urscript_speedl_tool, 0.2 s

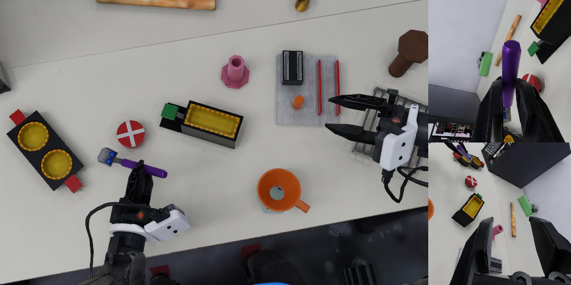R 173 734 248, -93 24 27, 2 -72 70, 33. L -114 844 190, 12 17 98, 40 89 -20, 13. Camera 958, 0 96 27, 100 0 0

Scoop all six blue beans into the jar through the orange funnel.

speedl(in_tool([0.000, 0.000, 0.000, 0.00, 0.00, 0.00]), a=5) # right
rq_move(149) # right
speedl(in_tool([0.090, 0.026, -0.033, -0.30, 0.60, 0.12]), a=5) # left
rq_move(255) # left
